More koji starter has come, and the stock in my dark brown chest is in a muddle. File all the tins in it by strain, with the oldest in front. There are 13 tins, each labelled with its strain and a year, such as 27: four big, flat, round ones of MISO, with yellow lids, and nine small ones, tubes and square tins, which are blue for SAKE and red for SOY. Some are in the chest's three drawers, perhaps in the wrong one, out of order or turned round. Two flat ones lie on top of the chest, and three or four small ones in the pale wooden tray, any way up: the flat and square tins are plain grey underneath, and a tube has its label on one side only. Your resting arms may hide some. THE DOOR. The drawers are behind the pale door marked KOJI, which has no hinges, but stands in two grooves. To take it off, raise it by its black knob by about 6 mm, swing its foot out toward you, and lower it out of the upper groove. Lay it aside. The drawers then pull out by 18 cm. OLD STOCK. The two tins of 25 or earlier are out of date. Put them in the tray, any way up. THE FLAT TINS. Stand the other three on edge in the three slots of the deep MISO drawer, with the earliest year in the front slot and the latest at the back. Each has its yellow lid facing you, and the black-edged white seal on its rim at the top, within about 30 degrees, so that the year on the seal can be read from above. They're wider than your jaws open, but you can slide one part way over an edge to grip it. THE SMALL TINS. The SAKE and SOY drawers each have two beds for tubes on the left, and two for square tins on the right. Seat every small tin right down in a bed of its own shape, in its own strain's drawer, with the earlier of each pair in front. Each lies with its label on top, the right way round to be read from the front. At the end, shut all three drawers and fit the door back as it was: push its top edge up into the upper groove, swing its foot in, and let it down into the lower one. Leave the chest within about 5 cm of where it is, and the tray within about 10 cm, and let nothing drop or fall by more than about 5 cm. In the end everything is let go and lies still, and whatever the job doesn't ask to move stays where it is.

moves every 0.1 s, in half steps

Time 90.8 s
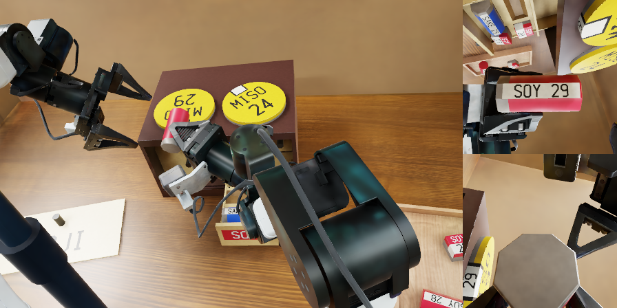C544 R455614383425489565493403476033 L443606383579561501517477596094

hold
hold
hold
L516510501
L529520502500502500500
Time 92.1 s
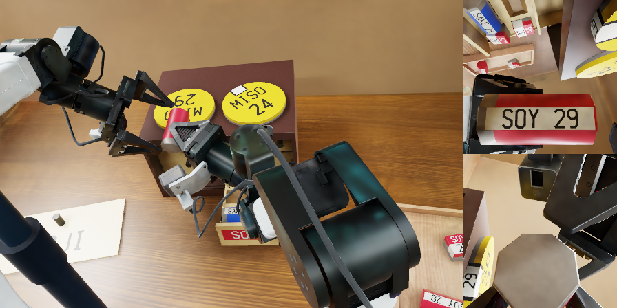C544 R455614383425489565493403476033 L452611383580560498519478596094

L508518500
L506516501
L502512502
L498508500
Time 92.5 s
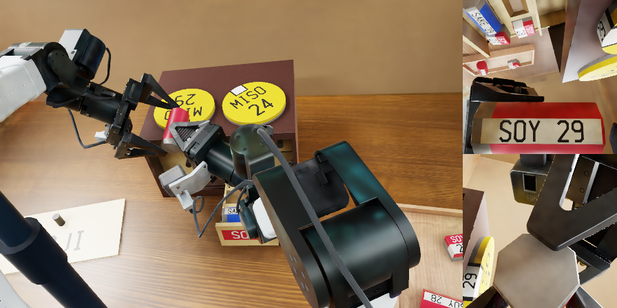C544 R455614383425489565493403476033 L454613383580560498519479596094

L495506503
L495506503
L495506503
L495506503
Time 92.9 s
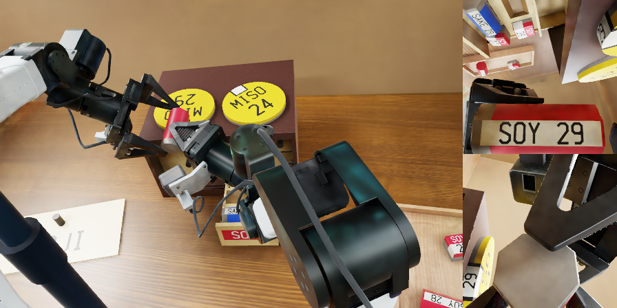C544 R455614383425489565493403476034 L454613383580561498518479596094

L496504501
hold
hold
L498494498
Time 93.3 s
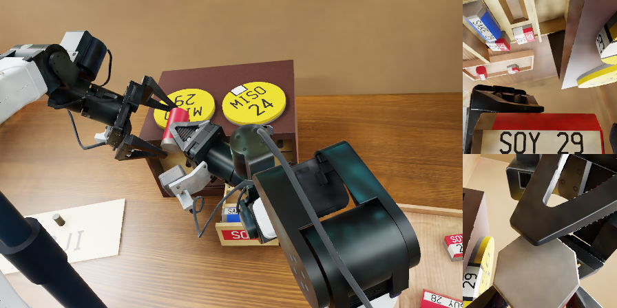C544 R455614383425489565493403476034 L454614384579562499518479596094

L500494498
L500494498
L500494498
L500492498
L500496498500502500460
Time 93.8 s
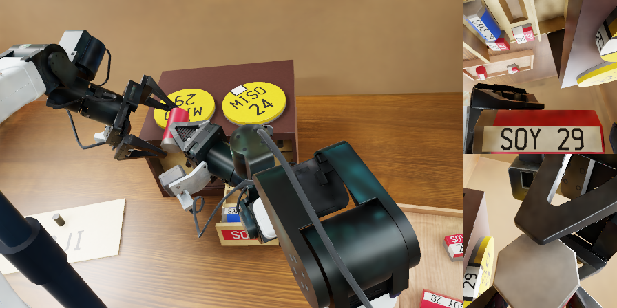C544 R455614383425489565493403476034 L453614383579562500518478596085

L500498500500502500460
L502498500500502500460
L502498500500502500460
L502498500500502498460
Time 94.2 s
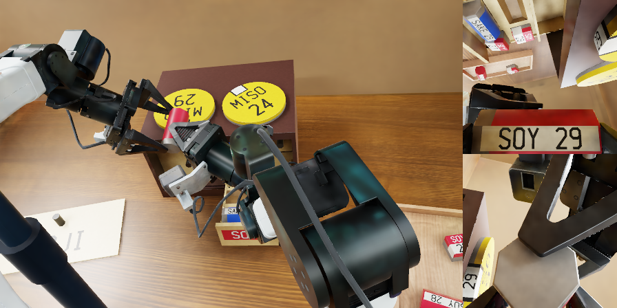C544 R455614383425489565494403476034 L453614384579562500518478596075

hold
hold
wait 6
R500502500500500500530
R500502500500500500530
